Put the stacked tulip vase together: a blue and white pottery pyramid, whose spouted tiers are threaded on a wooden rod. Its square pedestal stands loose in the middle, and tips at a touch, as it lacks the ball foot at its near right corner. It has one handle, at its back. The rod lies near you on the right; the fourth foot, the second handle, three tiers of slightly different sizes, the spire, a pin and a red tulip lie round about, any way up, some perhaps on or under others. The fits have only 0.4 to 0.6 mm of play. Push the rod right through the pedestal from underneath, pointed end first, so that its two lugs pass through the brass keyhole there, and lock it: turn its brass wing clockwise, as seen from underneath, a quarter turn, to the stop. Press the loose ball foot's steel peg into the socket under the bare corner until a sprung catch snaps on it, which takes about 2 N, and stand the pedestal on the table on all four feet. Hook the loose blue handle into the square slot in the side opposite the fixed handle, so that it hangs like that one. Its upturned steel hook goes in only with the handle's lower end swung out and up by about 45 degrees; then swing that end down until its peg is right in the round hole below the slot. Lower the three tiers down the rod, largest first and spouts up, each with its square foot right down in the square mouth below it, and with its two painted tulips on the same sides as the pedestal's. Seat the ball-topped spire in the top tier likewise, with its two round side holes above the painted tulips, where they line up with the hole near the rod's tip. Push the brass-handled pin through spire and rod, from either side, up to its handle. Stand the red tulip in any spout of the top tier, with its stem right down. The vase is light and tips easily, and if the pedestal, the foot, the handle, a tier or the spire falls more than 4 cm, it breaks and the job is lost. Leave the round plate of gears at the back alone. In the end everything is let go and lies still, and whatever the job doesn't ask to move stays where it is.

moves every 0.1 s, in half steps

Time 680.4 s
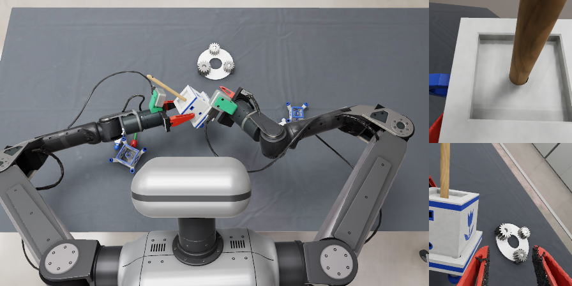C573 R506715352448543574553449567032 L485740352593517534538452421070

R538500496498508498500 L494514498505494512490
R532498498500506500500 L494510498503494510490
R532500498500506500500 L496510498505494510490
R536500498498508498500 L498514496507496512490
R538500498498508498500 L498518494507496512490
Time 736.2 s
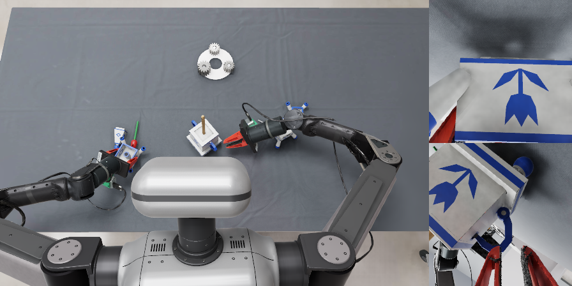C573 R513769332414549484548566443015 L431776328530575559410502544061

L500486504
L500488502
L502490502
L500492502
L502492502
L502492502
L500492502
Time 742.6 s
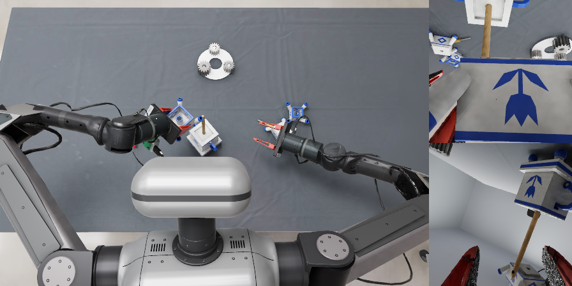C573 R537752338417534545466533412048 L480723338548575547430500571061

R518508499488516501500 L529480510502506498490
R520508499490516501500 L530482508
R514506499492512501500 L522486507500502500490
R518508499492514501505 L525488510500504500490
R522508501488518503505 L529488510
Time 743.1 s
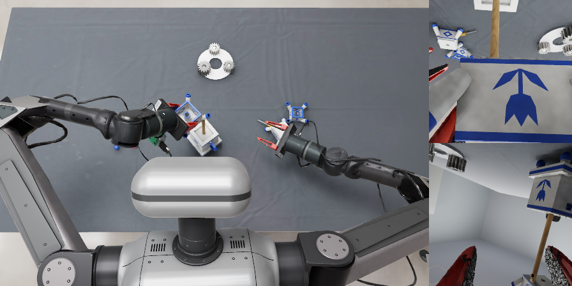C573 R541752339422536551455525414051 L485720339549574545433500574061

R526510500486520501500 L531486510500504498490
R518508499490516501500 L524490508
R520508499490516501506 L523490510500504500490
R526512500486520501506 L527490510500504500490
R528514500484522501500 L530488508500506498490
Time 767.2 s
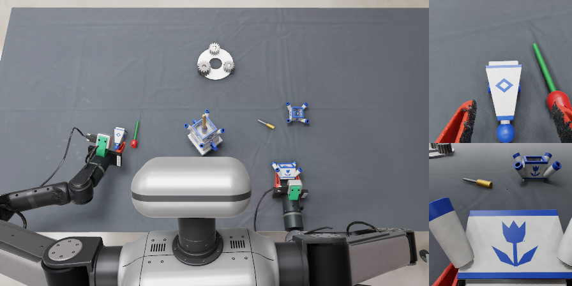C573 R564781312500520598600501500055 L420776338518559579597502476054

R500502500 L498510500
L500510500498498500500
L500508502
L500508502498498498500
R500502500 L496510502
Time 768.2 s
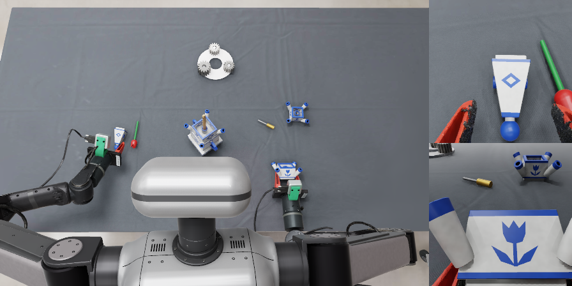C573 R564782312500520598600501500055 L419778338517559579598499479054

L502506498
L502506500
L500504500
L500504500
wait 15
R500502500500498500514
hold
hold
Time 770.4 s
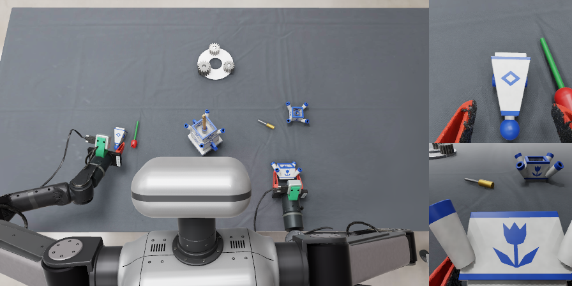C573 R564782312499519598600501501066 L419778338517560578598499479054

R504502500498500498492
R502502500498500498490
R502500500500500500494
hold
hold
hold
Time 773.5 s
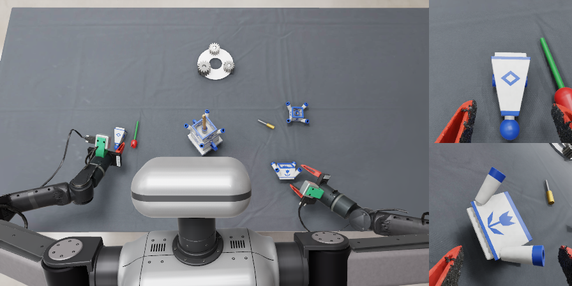C573 R572772307438547562538449577070 L419778338517560578598499479054

R511486521506470476500
R509484521506470476500
R507484520506468476500
R503484522505470478500
R500486524505470480500
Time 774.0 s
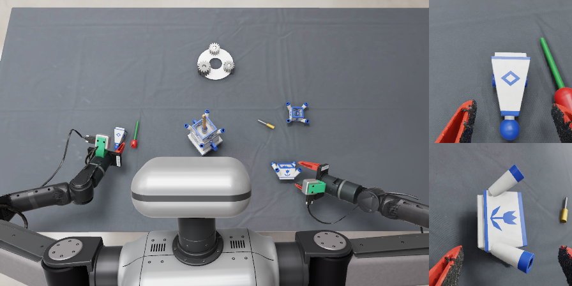C573 R572771308433560543503444583070 L419778338517560578598499479054

R498486524505470480500
R498486524505468478500
R494486524505466480500
R492486524505466480500
R490486523503466482500
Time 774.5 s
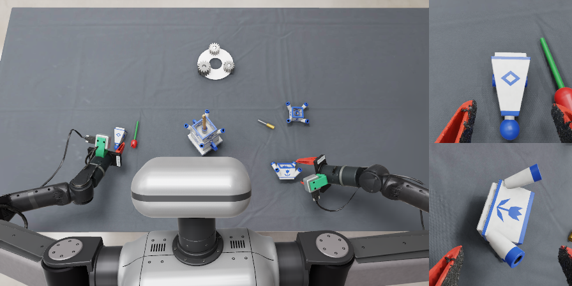C573 R574770310436573524468446578070 L419778338517560578598499479054

R490488523505466482500
R488488523503466482500
R487490521503466482500
R484490523503464482505
R483492521501464482505
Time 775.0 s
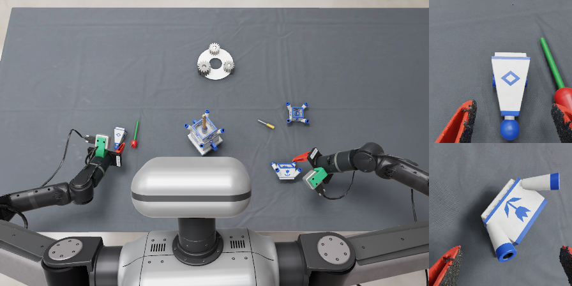C573 R573769312446584505438456565073 L419778338517560578598499479054

R480492523501464482500
R481494521501464482500
R479494521501464482500
R477496519499464482500
R475496518499464482500
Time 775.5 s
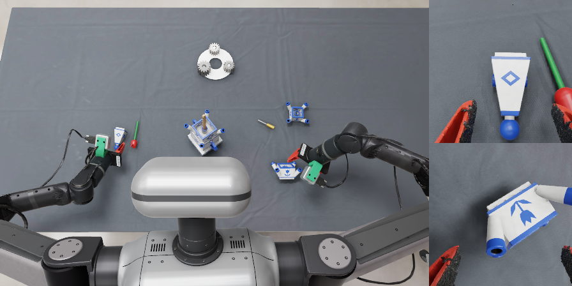C573 R572768314462592488415471544075 L419778338517560578598499479054

R475498518499464482500
R479498515501476490500
R479498515501480492500
R485500511499480488500
R481500513499478490500
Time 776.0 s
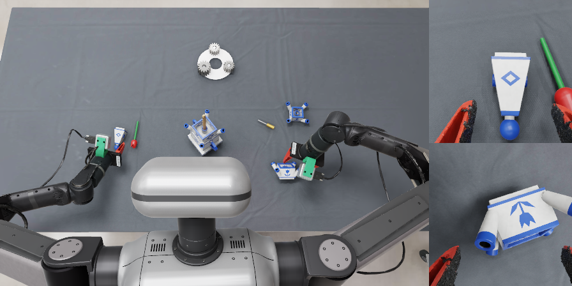C573 R569769315477595479405483527075 L419778338517560578598499479054

R481498511498484494500
R485498509498486494500
R486500507498486494500
R484500507500486494500
R485500509500486494500
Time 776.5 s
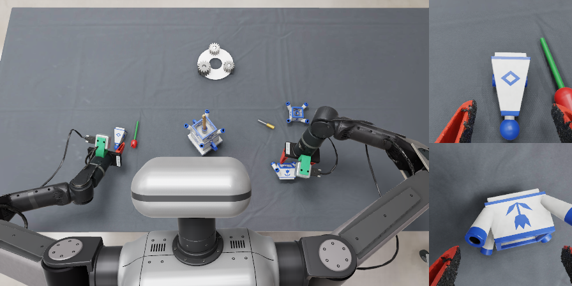C573 R567769316485596475402489516075 L419778338517560578598499479054

R487500509500486494500
R487500509500488494500
R490498507500492498500
R490498507500492498500
R492500505500492496500
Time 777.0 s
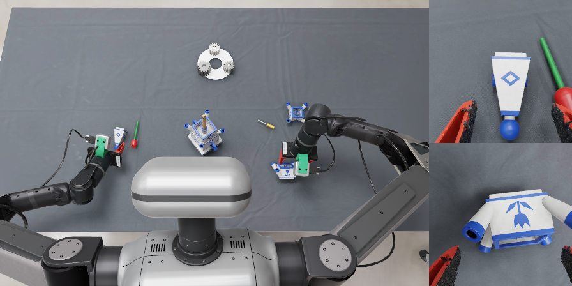C573 R567769316491596473401494510075 L419778338517560578598499479054

R488500505500490496500
R488500507500490496500
R488500507500490496500
R488500507500490496500
R490500507500490496500
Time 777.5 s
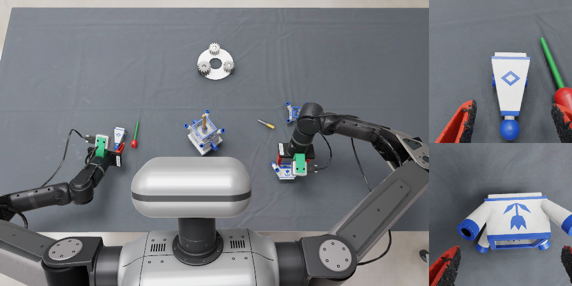C573 R565769316497596471400498503075 L419778338517560578598499479054

R489500509498490496500
R490500507500492496500
R488500505
R492498505
R494498504
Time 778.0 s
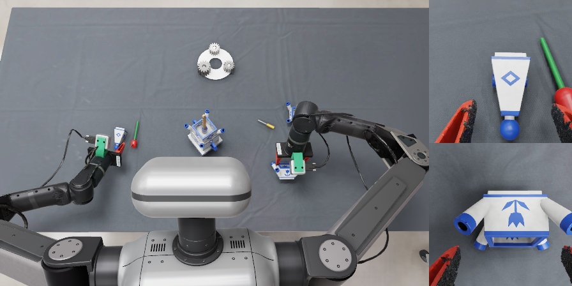C573 R565770317501596470400500499075 L419778338517560578598499479054

R496498504
R496498504
R496500504
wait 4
R496510496
R495520492
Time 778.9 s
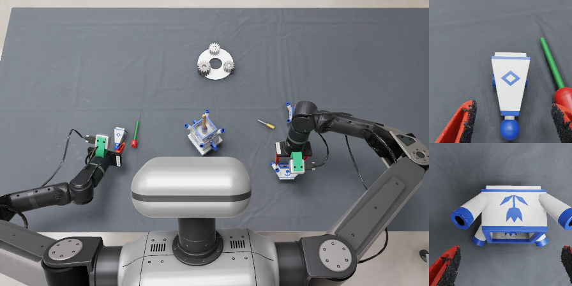C573 R564770318501596472400501499075 L419778338517560578598499479054

R493528486
R493526484
R495528484
R497530488498502502500
R497528488
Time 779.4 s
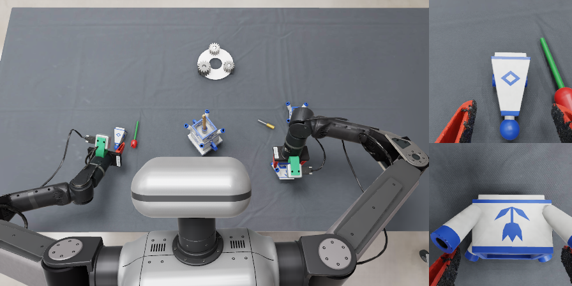C573 R563776316501596472400501499075 L419778338517560578598499479054

R499526488
R499526490
R499522490
R499518490
R499518492
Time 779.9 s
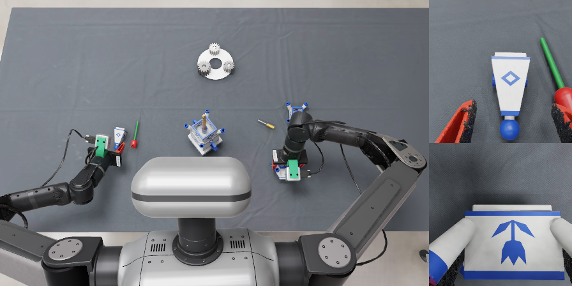C573 R563780315501596472400501499075 L419778338517560578598499479054

R498512494500500500460
R498508494500500500460
R498504496498500500460
R498504496498500502460
R498504494498500502460
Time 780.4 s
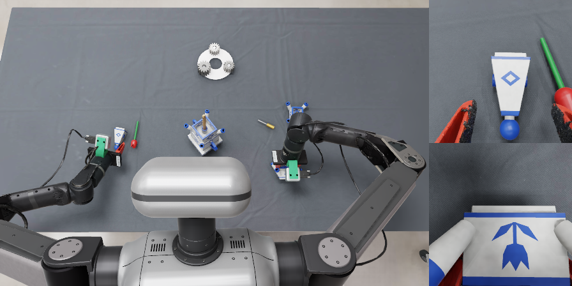C573 R564781315501596472400501499052 L419778338517560578598499479054

R498504494498500500460
R500500494
R502496494
R504484496
R504472498
R504460500
R508454505
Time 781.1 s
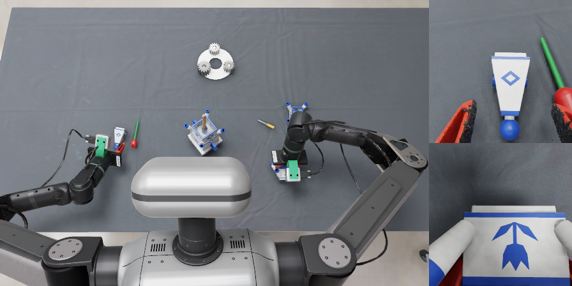C573 R563777314501596471400500498052 L419778338517560578598499479054

R508468507
R508484505
R506492502
R506494500
R506494500
R506494500
R506494502
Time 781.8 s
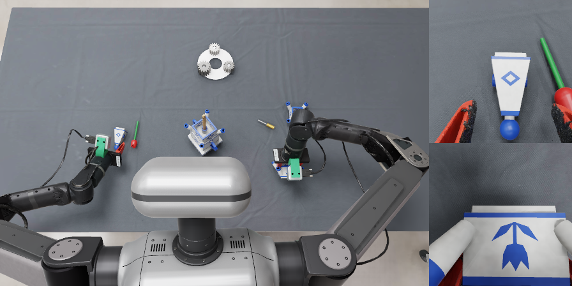C573 R563774314501596472400501499052 L419778338517560578598499479054

R504496502
hold
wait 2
R484482505502518498490
R469466510504534498490
R463458516506534500490
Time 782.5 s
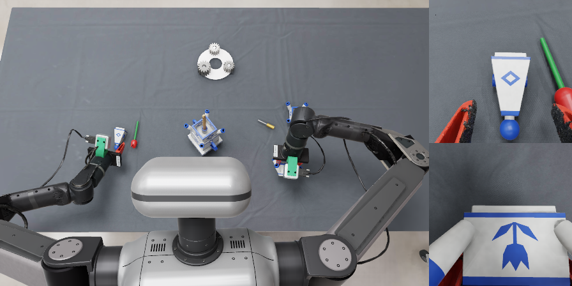C573 R561770315498596473401503516052 L419778338517560578598499479054

R461458518504534498490
R461458516502534498490
R459460515504534498490
R461462518502536498490
R463464518500534498490
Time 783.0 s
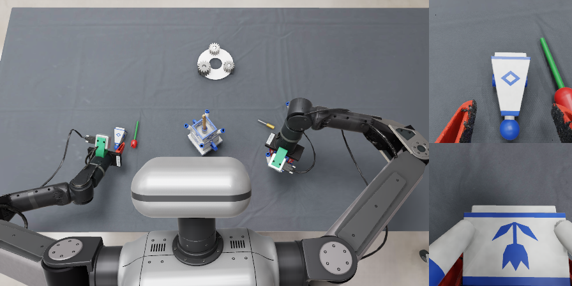C573 R554760318493597475414506550052 L419778338517560578598499479054

R463466518500536498490
R463468518500536498490
R463470518498536498490
R463470518498536498490
R463470516496534496490
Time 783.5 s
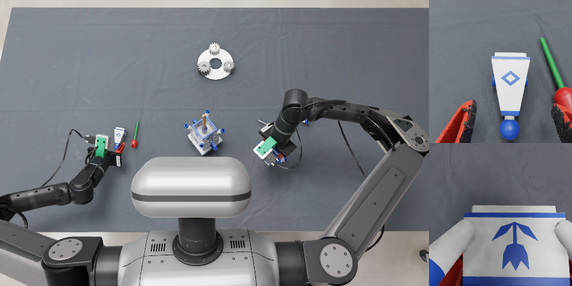C573 R547753320488596476437511577052 L419778338517560578598499479054

R465472516496534496490
R465474516496536498490
R465474516496536498490
R465474516494536498490
R465474514494534498490
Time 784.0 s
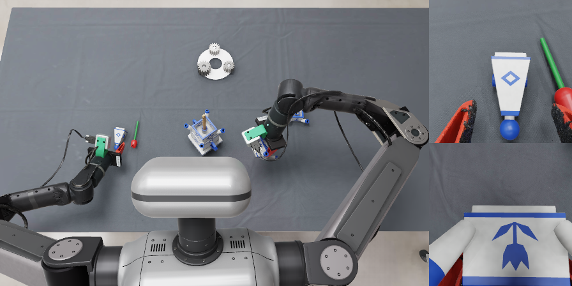C573 R540746323484596476468518593052 L419778338517560578598499479054

R465476514494534496490
R465476514492536495490
R465476514492536497490
R465478514492534497490
R467478514492534497490
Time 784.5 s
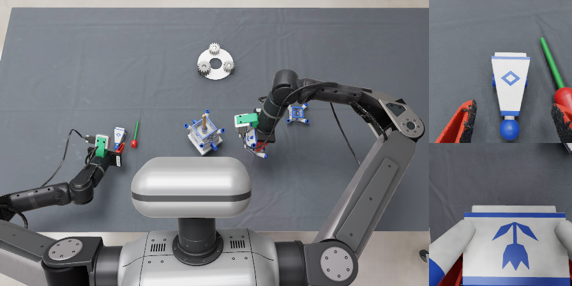C573 R534741326480594474502527596052 L419778338517560578598499479054

R465478514492536497490
R467478512490536495490
R467478512490534495490
R467478512490534497490
R467478512490534497490
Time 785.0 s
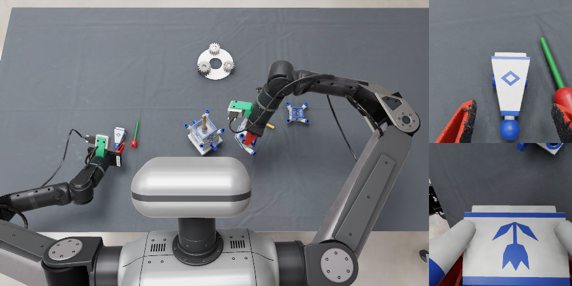C573 R528736328475593473535535587052 L419778338517560578598499479054

R467478514488534495490
R465478512488534495490
R465478512488534495490
R467480512488534497490
R467480514488536497490
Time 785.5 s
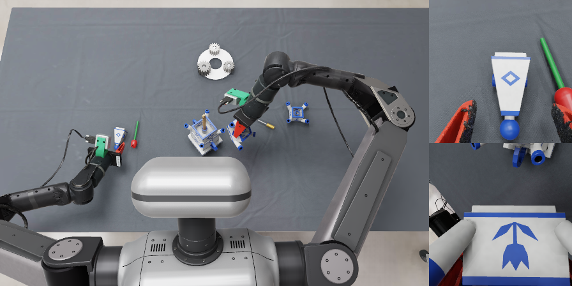C573 R522731330471591471564541565052 L419778338517560578598499479054

R467480512488534495490
R467480512486534495490
R467480510486534497490
R469480510486534495490
R469480512486532495490
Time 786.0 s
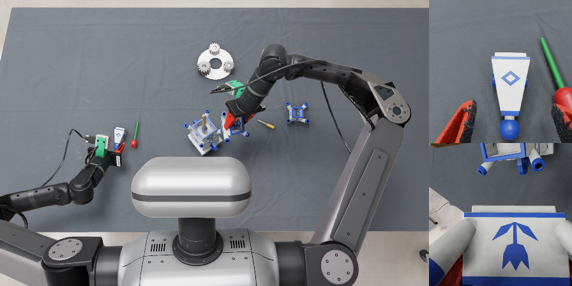C573 R516726332466589469583544535052 L419778338517560578598499479054

R467480512484532495490
R467482510484534495490
R467484510484534497490
R467484510484532497490
R469484512482532495490
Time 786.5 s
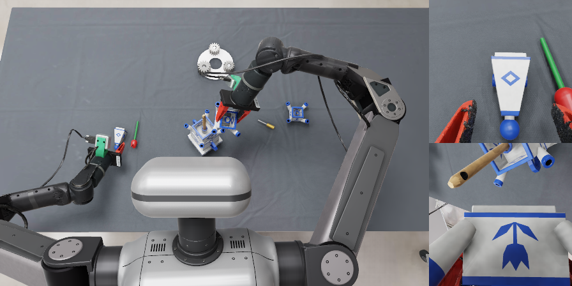C573 R510722334461586467591541500052 L419778338517560578598499479054

R467482510482532495490
R467484510482532495490
R467486510482532495490
R469486510480530495490
R469486510480530495490
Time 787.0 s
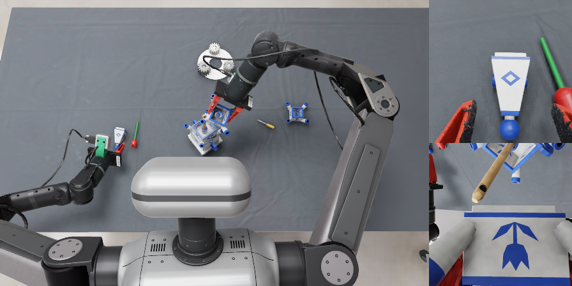C573 R505719336456583464588532466052 L419778338517560578598499479054

R467490510480532495490
R467492508478530495490
R470494506478528495490
R472496506480524495490
R478498505486518497490
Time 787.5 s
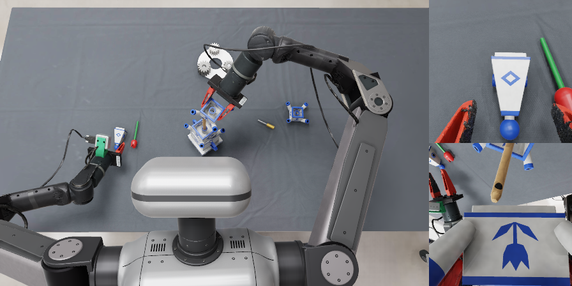C573 R499716338452579462578519440052 L419778338517560578598499479054

R478498505486516497490
R478498505486518497490
R478500505486518497490
R482500501490512497490
R484504503490510497490
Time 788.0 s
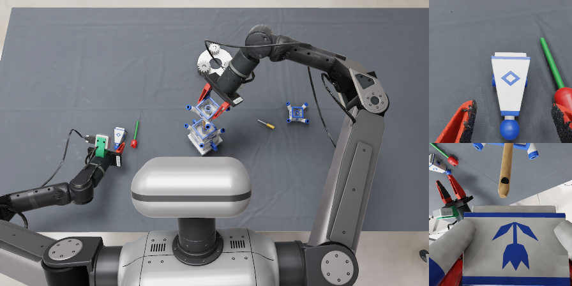C573 R496715340449577461569509428052 L419778338517560578598499479054

R482504503488512499490
R482506503488512499490
R484506503490512497490
R486508501494508500490
R488508499
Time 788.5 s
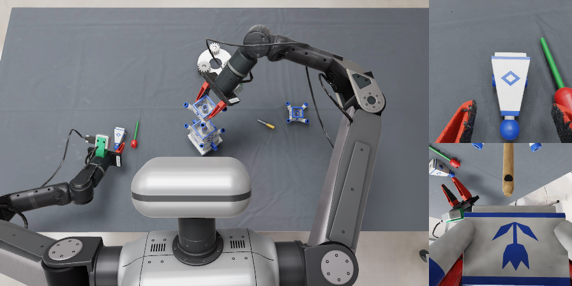C573 R494715340447575460562503422052 L419778338517560578598499479054

R492510499
R492510501498502500490
R492510501
R492510501
R492510501
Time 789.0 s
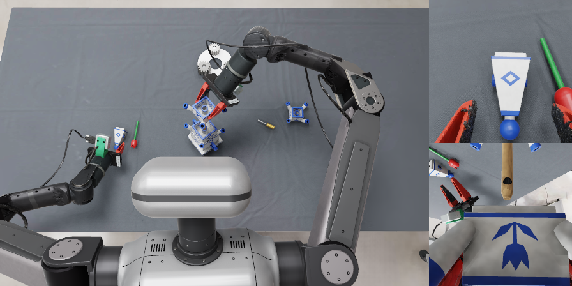C573 R494716340447575460562501421052 L419778338517560578598499479054

R492510501498502500490
R492510501
R492512501
R492512501
R492510501
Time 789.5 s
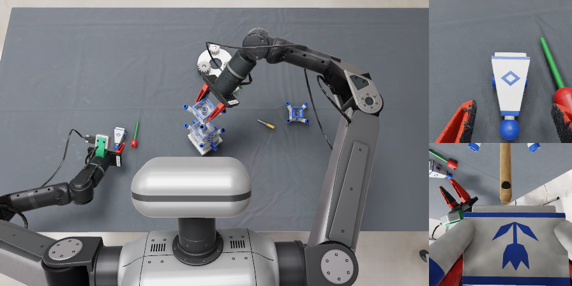C573 R494718340447574459561500421052 L419778338517560578598499479054

R492510503498502500490
R492510503
R492508501
R492506499
R492506501
R494506502
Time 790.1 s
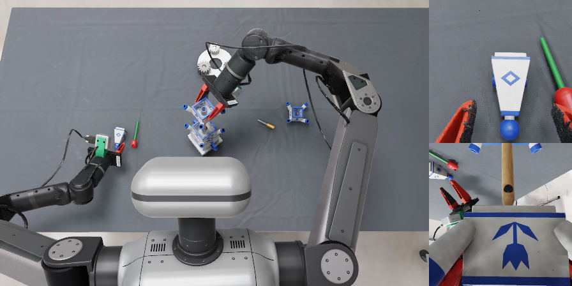C573 R493719340447574459561499420052 L419778338517560578598499479054

R494504500
hold
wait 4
R502504502
R502506502
R504506502
